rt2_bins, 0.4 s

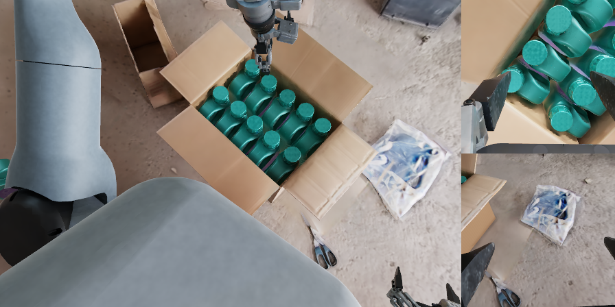R 300 -328 386, 79 22 -58, 29 -96 2, 101. L 548 223 364, 10 -18 -98, -87 -49 1, 74. Camera 82 8 1184, 24 17 -96, 58 -81 0

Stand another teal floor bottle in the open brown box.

0 128 128 128 128 128 128 0 117 130 131 128 128 128 69
